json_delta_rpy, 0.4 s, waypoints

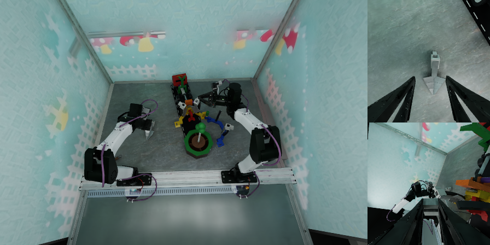R 380 -88 261, 26 96 -11, 32 -19 -93, 26. L 319 243 94, 45 -12 -88, -26 -96 -1, 56. Camera -148 6 953, 48 0 -88, -2 -100 -1

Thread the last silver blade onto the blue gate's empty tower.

{"right": {"rotation": {"roll": 0.0, "pitch": 0.0, "yaw": 0.1}, "grip": 0.00}, "left": {"position": {"x": -2.1, "y": -7.2, "z": 2.0}, "rotation": {"roll": -0.4, "pitch": -0.6, "yaw": -2.3}, "grip": 0.61}}
